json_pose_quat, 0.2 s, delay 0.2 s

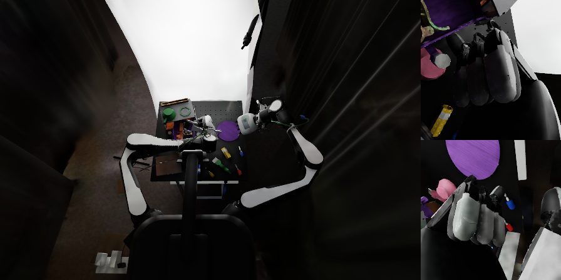R 429 -294 100, -19 -24 -95, -6 -96 26, 57, tips 35 111 72, 37 30 78, 23 74 6, 39 72 -7, 54 70 -19. L 424 9 108, -8 40 -91, 88 -40 -25, 58, tips 34 -115 76, 35 -32 80, 19 -74 13, 34 -73 -1, 48 -73 -14. Camera -162 -47 1163, 46 -2 -89, -7 -100 -1
{"right": {"position": [0.429, -0.294, 0.100], "rotation": [0.126, 0.987, -0.040, -0.090], "gripper": 0.057, "thumb": [0.035, 0.111, 0.072], "index": [0.037, 0.030, 0.078], "middle": [0.023, 0.074, 0.006], "ring": [0.039, 0.072, -0.007], "little": [0.054, 0.070, -0.019]}, "left": {"position": [0.424, 0.009, 0.108], "rotation": [0.196, -0.834, -0.510, -0.074], "gripper": 0.058, "thumb": [0.034, -0.115, 0.076], "index": [0.035, -0.032, 0.080], "middle": [0.019, -0.074, 0.013], "ring": [0.034, -0.073, -0.001], "little": [0.048, -0.073, -0.014]}}

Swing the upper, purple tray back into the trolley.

{"right": {"gripper": 0.064, "index": [0.037, 0.031, 0.078]}, "left": {"position": [0.429, 0.041, 0.108], "rotation": [0.192, -0.865, -0.456, -0.086], "gripper": 0.064, "index": [0.035, -0.033, 0.080]}}
